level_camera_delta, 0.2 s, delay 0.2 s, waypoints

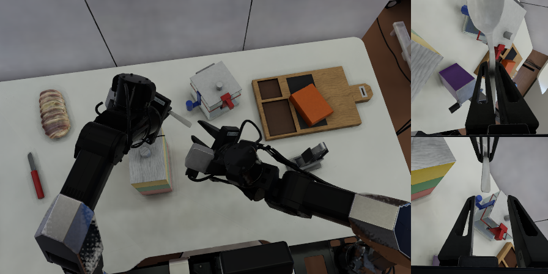R -13 684 248, -62 36 70, 41 -61 68, 36. L -88 711 309, 34 76 55, 41 -65 64, 9. Camera 922, 0 95 33, 100 0 0

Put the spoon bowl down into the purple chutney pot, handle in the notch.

R497503502500500499499 L501500501500500500491
